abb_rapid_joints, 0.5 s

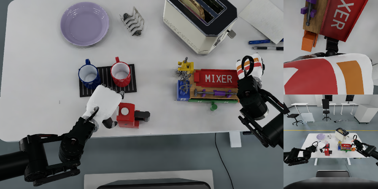R joints 42 -32 34 78 -131 38 -32, 489 -354 104, 7 -25 -97, 96 26 0, 23, tips -50 108 195, -57 154 213, -55 106 159, -75 108 152, -96 111 146. L joints -61 41 -1 -116 100 -2 44, 365 104 170, -5 -50 -86, 96 -27 10, 73, tips 32 91 188, 35 193 196, 42 129 142, 58 138 132, 77 146 123. Camera 166 35 1075, 26 -1 -97, -3 -100 0
T_ROB_R: MoveAbsJ [42.1,-32.3,34.1,77.8,-131.0,38.1,-32.1], vmax, fine, tool0;
T_ROB_R: g_MoveTo 22.8;
T_ROB_R: Set_thumb [-50.1,108.4,195.1];
T_ROB_R: Set_index [-56.9,153.8,212.9];
T_ROB_R: Set_middle [-54.6,106.4,158.7];
T_ROB_R: Set_ring [-75.1,107.8,151.8];
T_ROB_R: Set_little [-95.5,111.3,145.9];
T_ROB_L: MoveAbsJ [-60.8,41.4,-0.6,-116.2,99.8,-1.5,44.4], vmax, fine, tool0;
T_ROB_L: g_MoveTo 73.4;
T_ROB_L: Set_thumb [32.2,90.5,188.0];
T_ROB_L: Set_index [35.2,192.9,196.4];
T_ROB_L: Set_middle [42.3,128.9,142.0];
T_ROB_L: Set_ring [57.6,138.0,132.0];
T_ROB_L: Set_little [77.0,145.7,123.0];

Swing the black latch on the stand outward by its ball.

T_ROB_R: MoveAbsJ [37.4,-40.3,39.5,73.5,-124.7,23.3,-15.6], vmax, fine, tool0;
T_ROB_R: g_MoveTo 15.4;
T_ROB_R: Set_thumb [-50.2,107.8,195.3];
T_ROB_R: Set_index [-56.9,153.9,212.9];
T_ROB_L: g_MoveTo 79.1;
T_ROB_L: Set_thumb [32.3,91.2,188.1];
T_ROB_L: Set_index [35.4,192.3,196.5];
T_ROB_L: Set_ring [57.5,137.9,131.9];
